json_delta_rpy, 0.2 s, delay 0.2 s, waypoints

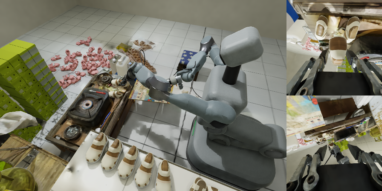R 468 -89 170, 84 40 -36, -28 90 33, 70. L 757 -50 143, 65 -4 -76, -5 99 -9, 49. Camera 220 738 1093, 24 -59 -77, -93 -37 0

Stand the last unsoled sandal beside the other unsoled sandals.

{"right": {"position": {"x": -0.4, "y": 0.0, "z": 0.0}, "rotation": {"roll": -0.2, "pitch": 0.2, "yaw": 0.1}, "grip": 0.70}, "left": {"position": {"x": 7.3, "y": -4.0, "z": -36.4}, "rotation": {"roll": 3.3, "pitch": -2.3, "yaw": -5.1}, "grip": 0.06}}
